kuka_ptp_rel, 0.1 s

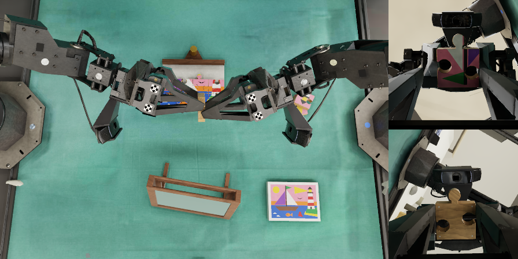R joints -15 1 46 -52 -47 -84, -7 -15 185, -36 91 -19, -50 -1 87, 37. L joints 16 -2 46 49 -44 85, 6 8 200, -29 -94 -18, 50 1 -86, 52. Camera -133 8 664, 19 1 -98, 1 -100 0

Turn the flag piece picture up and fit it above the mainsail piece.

R: GRIP(26.1)
L: GRIP(52.0)
